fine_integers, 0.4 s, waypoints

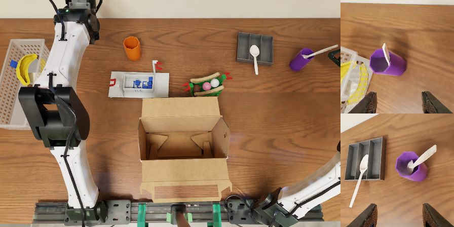R 457 -495 181, 66 25 -71, -10 -90 -41, 42. L 563 340 169, 47 52 -71, 32 -85 -41, 42. Camera 61 33 788, 33 -1 -94, 0 -100 1
45705,-49535,18075,-25876,3477,-9455,4239,56344,34035,16943,-24993,-2575,-7708,4202

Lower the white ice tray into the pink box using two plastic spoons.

48063,-52129,18096,-25181,4530,-9622,4316,58260,36001,17607,-24314,-2777,-7862,4314
